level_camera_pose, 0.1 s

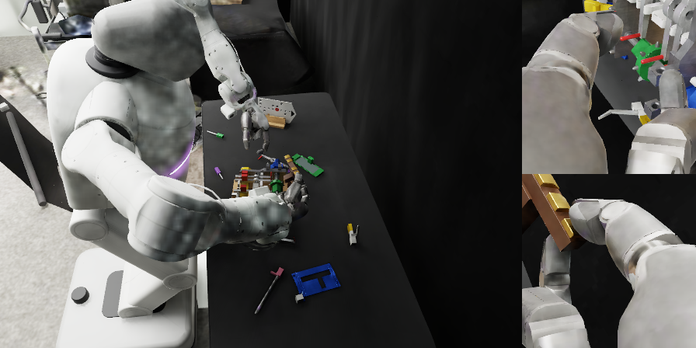R 108 777 720, 16 -15 98, -18 -98 -12, 10, tips -41 -86 193, -40 -102 193, -24 -78 97, -5 -82 91, 16 -87 80. L -27 891 958, -23 53 -82, 73 65 22, 38, tips -47 72 198, -46 119 198, -25 77 99, -5 79 94, 14 83 85. Camera 1058, 0 73 69, 100 0 0
R527694430516485598482402488010t500500500i500500500m500500500r500500500l500500500 L493723489477553418573565522038t500500500i500500500m500500500r500500500l500500500

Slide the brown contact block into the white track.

R528693432519484597481402488000 L493722489477551417571567522037
